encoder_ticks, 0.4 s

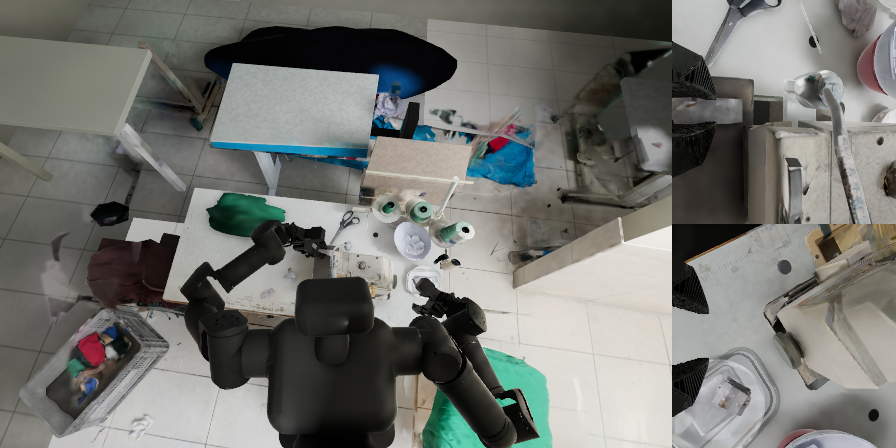R joints 54 -35 -15 -134 13 41 48, 171 -331 136, 22 27 -94, 77 -64 0, 42. L joints -35 37 -61 -96 -1 29 -56, 375 34 135, -8 -54 -84, -99 13 1, 22. Camera 16 -14 1451, 34 0 -94, -2 -100 -1
2658,1650,1874,523,2202,2513,2597,42,1654,2472,1353,954,2039,2383,1407,22

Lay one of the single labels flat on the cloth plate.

2658,1650,1874,523,2202,2513,2597,43,1643,2440,1343,1015,2031,2356,1411,12
